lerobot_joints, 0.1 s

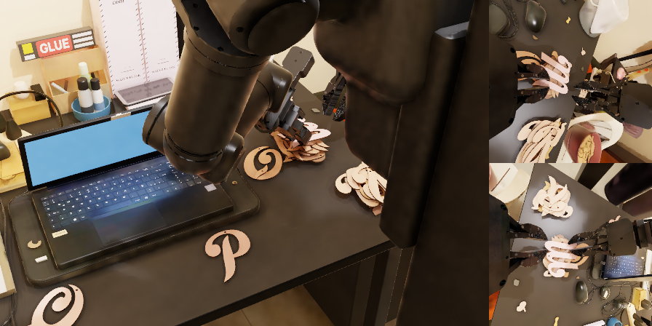R joints -53 -46 77 -64 -9 -7 60, 451 -231 90, -8 46 -89, 98 20 2, 23. L joints -27 7 -54 -81 4 48 -20, 435 -129 68, 31 -56 -77, -90 -44 -5, 18. Camera -487 483 838, 70 -37 -61, -46 -89 0
{"right_j1.pos": -52.8, "right_j2.pos": -45.7, "right_j3.pos": 77.1, "right_j4.pos": -63.5, "right_j5.pos": -9.3, "right_j6.pos": -7.3, "right_j7.pos": 60.1, "right_grip.pos": 22, "left_j1.pos": -26.8, "left_j2.pos": 6.7, "left_j3.pos": -54.1, "left_j4.pos": -81.2, "left_j5.pos": 3.5, "left_j6.pos": 47.8, "left_j7.pos": -19.6, "left_grip.pos": 17}

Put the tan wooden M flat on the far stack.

{"right_j1.pos": -52.8, "right_j2.pos": -45.7, "right_j3.pos": 77.1, "right_j4.pos": -63.5, "right_j5.pos": -9.3, "right_j6.pos": -7.3, "right_j7.pos": 60.1, "right_grip.pos": 23, "left_j1.pos": -27.0, "left_j2.pos": 6.6, "left_j3.pos": -54.2, "left_j4.pos": -81.2, "left_j5.pos": 3.5, "left_j6.pos": 47.9, "left_j7.pos": -19.6, "left_grip.pos": 31}
